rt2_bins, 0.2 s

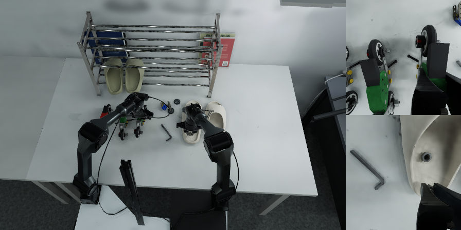R 316 -155 54, 0 0 -100, -3 -100 0, 15. L 387 102 74, 23 -2 -97, -14 -99 -2, 23. Camera -349 -123 1351, 51 4 -86, 6 -100 -1

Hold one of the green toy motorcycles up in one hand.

0 128 128 128 128 128 128 255 128 128 128 128 128 128 255
